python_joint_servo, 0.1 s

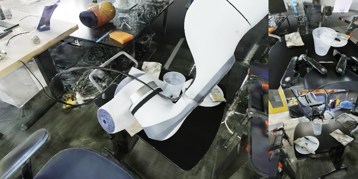R joints 31 63 -1 -80 -42 88 -26, 527 98 75, -18 -90 -41, -98 21 -3, 88. Camera 406 595 566, 33 -65 -69, -90 -44 -2
arm.servo_j([0.544, 1.097, -0.014, -1.397, -0.740, 1.540, -0.453])
arm.gripper.move(0.088)

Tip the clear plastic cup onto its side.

arm.servo_j([0.536, 1.121, -0.008, -1.364, -0.698, 1.495, -0.466])
